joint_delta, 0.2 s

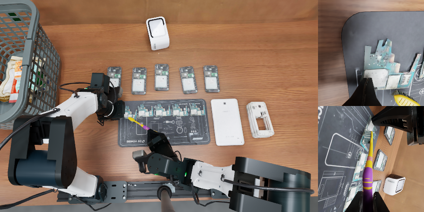R joints 75 98 24 35 39 -66, 201 57 72, 78 43 -45, 37 26 89, 11. L joints -3 102 50 -34 16 -6, 286 181 18, 6 -29 -95, 0 -96 29, 0. Camera 63 32 783, 32 -1 -95, -3 -100 0

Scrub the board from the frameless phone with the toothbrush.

R440548546520456463489 L496509498509494489500
